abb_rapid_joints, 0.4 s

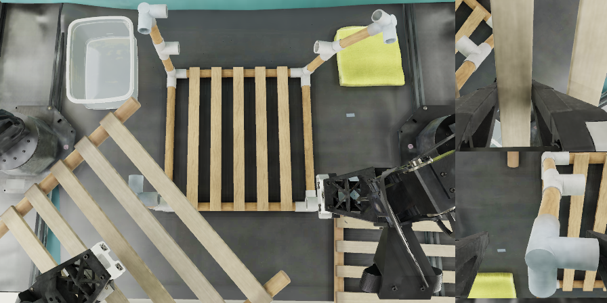R joints 25 -10 9 0 92 -66, -125 -190 254, 1 -1 -100, -1 100 -1, 78. L joints -48 3 -11 13 99 2, -241 187 296, 15 -16 -98, -65 73 -22, 21. Camera -163 -1 811, 20 2 -98, 1 -100 -2
T_ROB_R: MoveAbsJ [24.7,-9.9,8.5,0.0,91.8,-65.7], vmax, fine, tool0;
T_ROB_R: g_MoveTo 77.7;
T_ROB_L: MoveAbsJ [-47.8,2.8,-11.2,12.8,98.7,2.3], vmax, fine, tool0;
T_ROB_L: g_MoveTo 21.4;

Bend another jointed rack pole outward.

T_ROB_R: MoveAbsJ [29.1,-18.4,19.5,0.1,89.2,-61.6], vmax, fine, tool0;
T_ROB_R: g_MoveTo 78.0;
T_ROB_L: MoveAbsJ [-38.8,4.0,-16.0,12.4,98.9,17.8], vmax, fine, tool0;
T_ROB_L: g_MoveTo 0.0;
